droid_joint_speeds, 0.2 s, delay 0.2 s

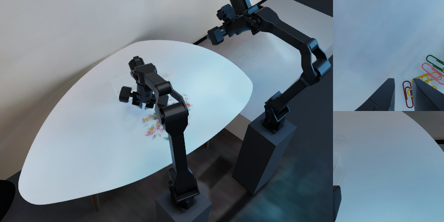R joints 0 71 73 -43 -1 0, 357 -249 263, 75 1 -66, 0 -100 -1, 86. L joints -19 110 83 -51 -1 32, 384 119 61, 20 -6 -98, -76 -64 -12, 12. Camera -321 611 1077, 48 -42 -77, -66 -75 0

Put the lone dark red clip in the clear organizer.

[0.00, 0.00, 0.00, 0.00, 0.00, 0.00, 0.00, 0.02, -0.33, -0.49, -0.20, 0.01, 0.55, 0.85]
